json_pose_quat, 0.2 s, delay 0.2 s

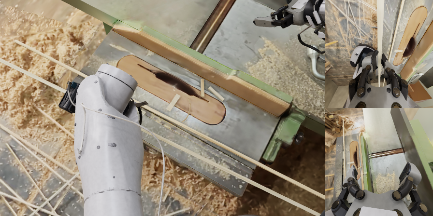R 563 -340 270, 80 24 -55, 26 -96 -3, 121. L 556 123 167, 18 -4 -98, 50 -85 12, 8. Camera 276 172 947, 29 -19 -94, -56 -83 0
{"right": {"position": [0.563, -0.340, 0.270], "rotation": [0.076, -0.873, -0.110, -0.469], "gripper": 0.121}, "left": {"position": [0.556, 0.123, 0.167], "rotation": [0.042, 0.959, 0.266, 0.082], "gripper": 0.008}}

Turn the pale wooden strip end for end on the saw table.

{"left": {"position": [0.527, 0.096, 0.129], "rotation": [0.030, 0.963, 0.263, 0.053], "gripper": 0.000}}
